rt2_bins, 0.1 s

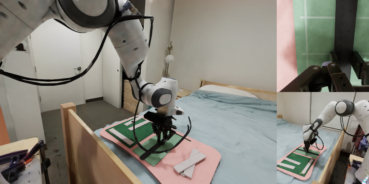R 644 -85 39, 0 0 -100, -12 99 0, 26. Camera 156 -421 458, 64 72 -26, 76 -65 7

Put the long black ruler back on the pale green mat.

0 128 128 128 128 128 128 95
